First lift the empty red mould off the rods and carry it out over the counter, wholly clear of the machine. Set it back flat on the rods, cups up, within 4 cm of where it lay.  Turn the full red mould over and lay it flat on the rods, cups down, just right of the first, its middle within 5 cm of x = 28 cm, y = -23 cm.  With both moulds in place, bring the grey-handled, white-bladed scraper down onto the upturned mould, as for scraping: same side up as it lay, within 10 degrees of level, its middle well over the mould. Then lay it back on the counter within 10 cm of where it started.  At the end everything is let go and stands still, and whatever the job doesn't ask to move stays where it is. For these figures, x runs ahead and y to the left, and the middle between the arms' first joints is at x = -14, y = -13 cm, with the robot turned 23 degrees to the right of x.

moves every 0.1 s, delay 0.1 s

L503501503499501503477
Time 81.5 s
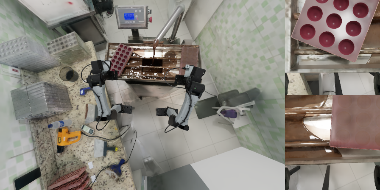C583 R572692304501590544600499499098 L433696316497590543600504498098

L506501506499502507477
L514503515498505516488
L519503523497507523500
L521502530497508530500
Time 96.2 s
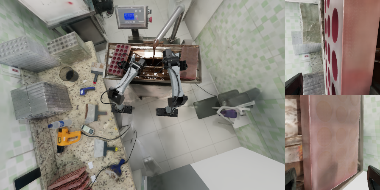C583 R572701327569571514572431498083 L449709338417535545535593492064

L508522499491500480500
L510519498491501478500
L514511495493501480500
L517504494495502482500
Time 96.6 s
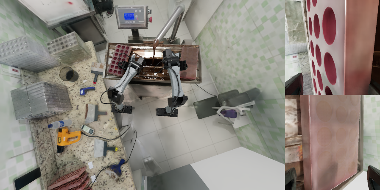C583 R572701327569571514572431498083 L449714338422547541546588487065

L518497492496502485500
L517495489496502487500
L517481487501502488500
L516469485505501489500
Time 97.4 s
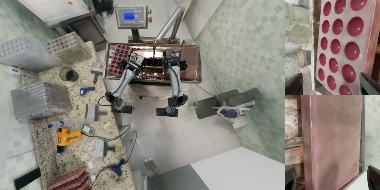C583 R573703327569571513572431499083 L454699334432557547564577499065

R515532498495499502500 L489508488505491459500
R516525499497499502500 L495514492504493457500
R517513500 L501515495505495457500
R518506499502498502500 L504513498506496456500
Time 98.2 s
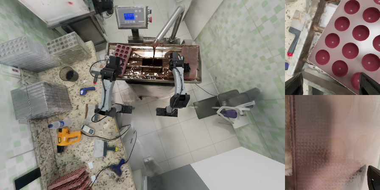C583 R584716327568573506573431503083 L436697325465583543592523532065

R498500497 L518504508506505476500
R498499497 L519503508505506480500
R498499496 L519501508505507485500
R499498496 L518501508504507488500
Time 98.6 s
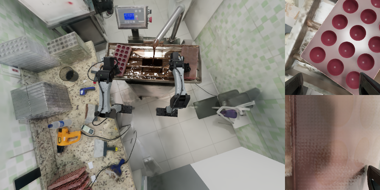C583 R584717327568573508573432505083 L435698325476586545593507536065

R499499497 L517501507504507490500
L516500507503506491500
L515500507503506491500
L514500506503505492500
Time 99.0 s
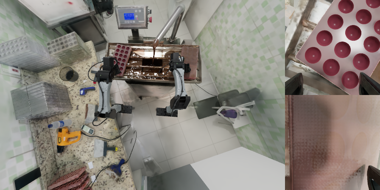C583 R584716326567573509573432504083 L436698326480586546594504534065

L511500504502505493500
L509500502501504495500
L506500501501503497500
L504500500
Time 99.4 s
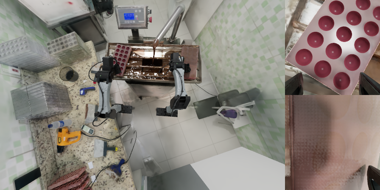C583 R584716326567573509573432504083 L438698327486586548595497532065

hold
hold
hold
hold
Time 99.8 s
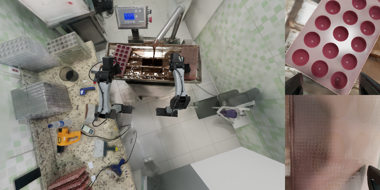C583 R584716326567573509573432504083 L439698327488586549595496531065

R496501500500501500460
R491501500500501500460
R491497500499501500460
R485508500496499507460
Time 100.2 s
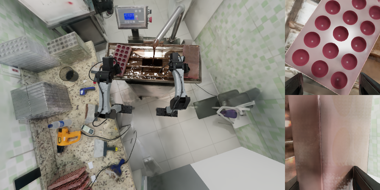C583 R585711326574567510567426501047 L439698327488586549595496531065

R487496500500500508460
R487489501503499509460
R492475500506499509463
R498464499509499508466
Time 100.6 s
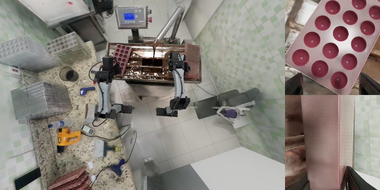C583 R585704326577563512563423501033 L439698327488586549595496531065

R497461499508499509470
R495462499506499509475
R495467500505499505476
R501469503505501500476
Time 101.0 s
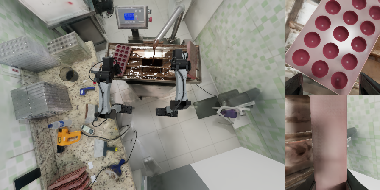C583 R584695325570570515571430500024 L439698327488586549595496531065

R504475503506502496476
R506477505507503495490
R507479505508503494490
R507479506509503494490
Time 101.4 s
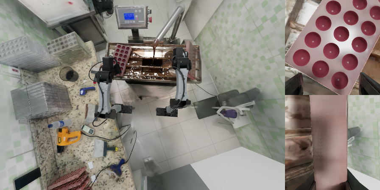C583 R583694324567573514574432503024 L439698327488586549595496531065

R507478507510503493490
R507478508510503493490
R508479507510503493490
R508482506509503493490
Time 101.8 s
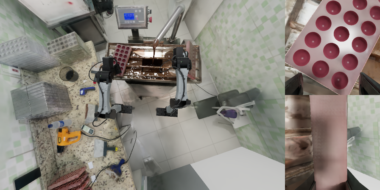C583 R583692325567573515574432502024 L439698327488586549595496531065

R508486504507503494490
R506489503505502495490
R505491501504502496490
R503494501503501497490
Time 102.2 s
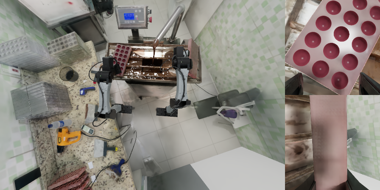C583 R584690326570570517571430498024 L439698327488586549595496531065

R502496500
R501498499
R500499498
R499499498
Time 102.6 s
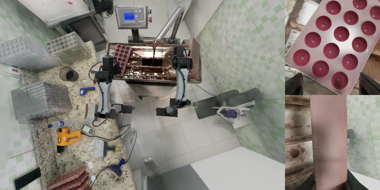C583 R585689326571568518569428495024 L439698327488586549595496531065

R499499498
R500499497
R500500497
R500500498
R499500498
R500500498
R500500498
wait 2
R500502500
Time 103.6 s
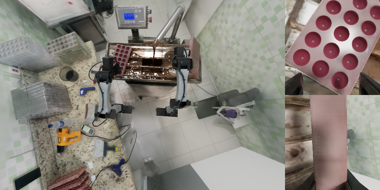C583 R585688326571568518569428495024 L439698327488586549595496531065

R500502500
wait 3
R497497498501499503490
R494494495503498505490
R485485485508496512490
R477476476513494519490
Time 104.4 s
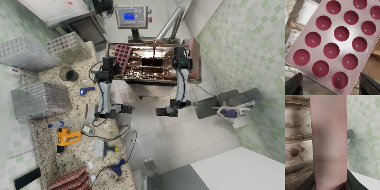C583 R584688325571568519570429495024 L439698327488586549595496531065

R464475460517491526490
R453478449519488530490
R442488442518485532490
R434499442515482533490
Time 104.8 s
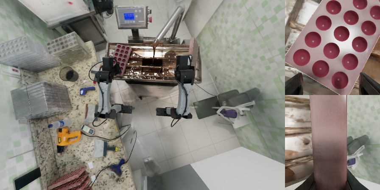C583 R577678310556574537582444488024 L439698327488586549595496531065

R427506451511480535490
R421508459508479536490
R414507472503478537490 L492501501499501500500
R410506481499477538490 L483501502499502500500
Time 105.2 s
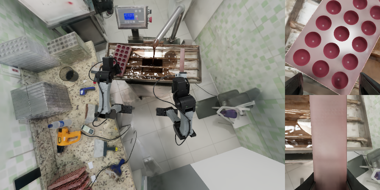C583 R560676289526577558595469499024 L439698327488586549595496531065

R408505491493478537490 L461503504499506501500
R407503497490478535490 L445504506499510501500
R405499501489477535490 L432506510499514501500
R401494504489475536490 L429507515499519501500
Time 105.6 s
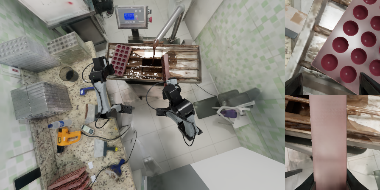C583 R538679284491582556598497521024 L423699326485587546594498533065

R402487512490476539490 L429504520500523501500
R402483518491476542490 L429502519501525501500
R409481528490479544490 L431508517502526501500
R416479536490481546490 L433516514501525500500
